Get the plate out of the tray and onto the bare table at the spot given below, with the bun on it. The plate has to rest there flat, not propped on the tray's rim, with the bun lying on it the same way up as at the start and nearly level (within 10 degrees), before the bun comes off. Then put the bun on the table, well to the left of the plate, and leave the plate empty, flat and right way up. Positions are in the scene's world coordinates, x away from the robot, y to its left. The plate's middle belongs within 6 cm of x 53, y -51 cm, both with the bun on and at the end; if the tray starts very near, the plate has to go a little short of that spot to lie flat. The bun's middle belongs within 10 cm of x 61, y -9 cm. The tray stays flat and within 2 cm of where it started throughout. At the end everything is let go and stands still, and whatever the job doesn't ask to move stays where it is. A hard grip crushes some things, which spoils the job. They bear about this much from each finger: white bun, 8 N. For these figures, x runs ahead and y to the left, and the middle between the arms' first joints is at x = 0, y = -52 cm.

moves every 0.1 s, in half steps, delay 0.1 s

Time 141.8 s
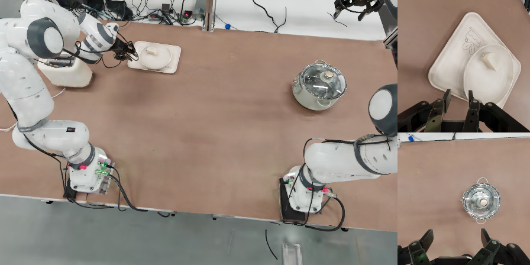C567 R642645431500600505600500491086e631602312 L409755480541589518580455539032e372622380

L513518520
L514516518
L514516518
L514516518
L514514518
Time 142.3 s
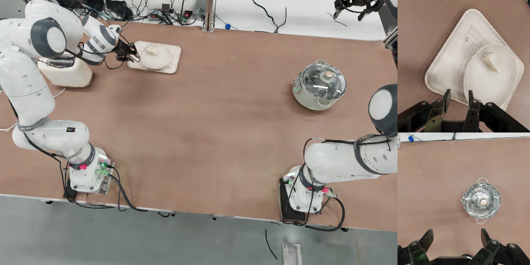C567 R642645431500600505600500491086e631602312 L411759481541589518580455539032e372624383

L510510516
L508504516
L506500514
L506496514
L506496512
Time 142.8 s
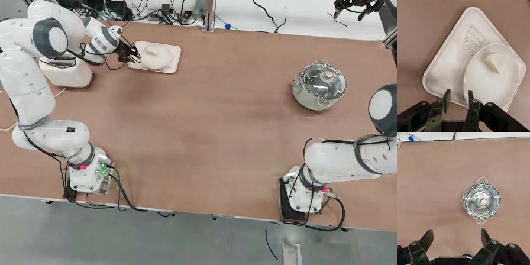C567 R642645431500600505600500491086e631602312 L412761481541589518580455539032e373626384

L506496512
L506498510
L504500506
L500502504
hold
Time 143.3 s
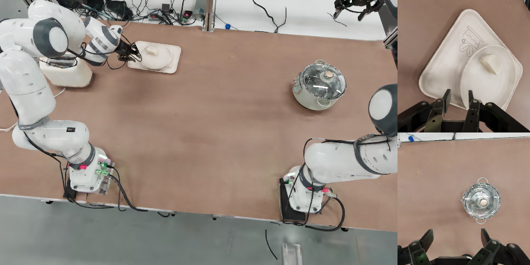C567 R642645431500600505600500491086e631602312 L413760483542588520580453538032e373626384

hold
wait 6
L504502500
L508506502
L512512504
L514516506
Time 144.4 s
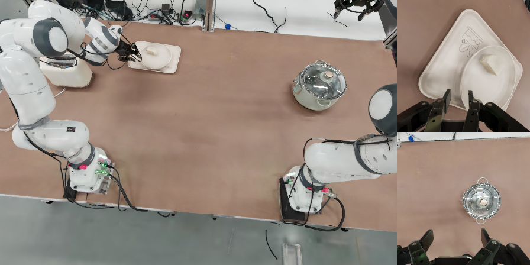C567 R642645431500600505600500491086e631602312 L413761483543588520580453538032e372627385

L514518508
L512516508
L512518508
L512518508
L512518508
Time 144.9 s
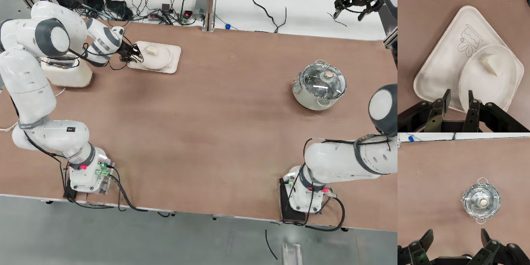C567 R642645431500600505600500491086e631602312 L415763484543588519579453538032e373628387

L514520508
L514520508
L512518506
L512518506
L512518504
